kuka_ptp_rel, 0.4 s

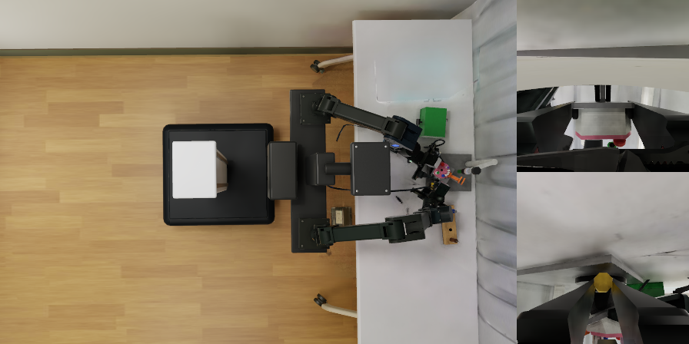R joints 10 142 79 7 -37 -41, 485 -58 29, 34 66 -67, -89 46 0, 18. L joints -25 156 65 84 7 0, 503 8 55, 86 -49 -11, 50 87 -1, 68. Camera -266 -50 1983, 2 2 -100, 100 1 2

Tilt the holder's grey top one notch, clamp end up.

R: PTP_REL {A1 0.82, A2 0.59, A3 1.31, A4 -0.21, A5 0.46, A6 0.87}
R: GRIP(4.4)
L: PTP_REL {A1 -0.09, A2 0.13, A3 0.07, A4 0.01, A5 -0.05, A6 -0.04}
L: GRIP(49.7)
